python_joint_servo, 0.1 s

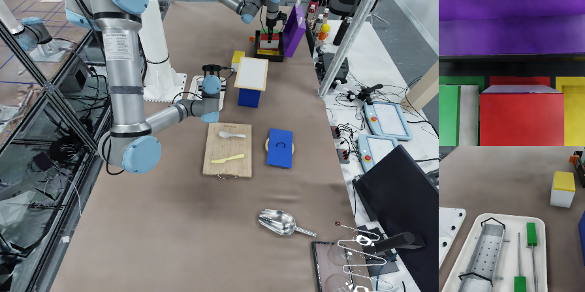R joints 34 -84 104 -20 127 -4, 323 -197 176, -7 70 -71, 100 9 -1, 45. L joints -60 -121 -69 -108 -119 -38, 682 483 80, 9 11 -99, -4 -99 -12, 71. Camera 419 -1121 994, -3 57 -82, 100 7 1
right.servo_j([0.597, -1.466, 1.810, -0.347, 2.216, -0.071])
right.gripper.move(0.045)
left.servo_j([-1.039, -2.107, -1.207, -1.890, -2.085, -0.667])
left.gripper.move(0.071)

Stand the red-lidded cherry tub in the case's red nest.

left.servo_j([-1.051, -2.089, -1.186, -1.971, -2.141, -0.676])
left.gripper.move(0.031)
